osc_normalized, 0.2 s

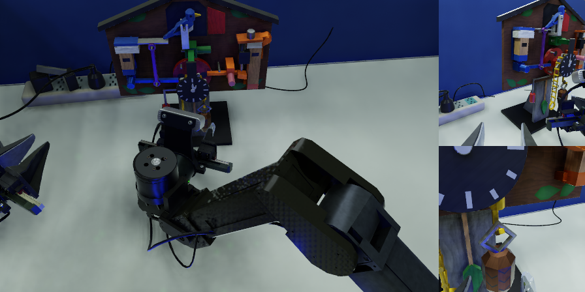R 482 11 99, 91 -42 -3, -42 -91 1, 34. L 382 258 184, 80 -58 14, -59 -81 1, 27. Camera -43 22 618, 68 -6 -73, -9 -100 0

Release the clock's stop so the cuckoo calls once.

[-0.080, 0.006, 0.038, 0.009, -0.006, 0.007, 0.23, 0.112, -0.088, -0.030, -0.012, 0.017, 0.044, 0.38]
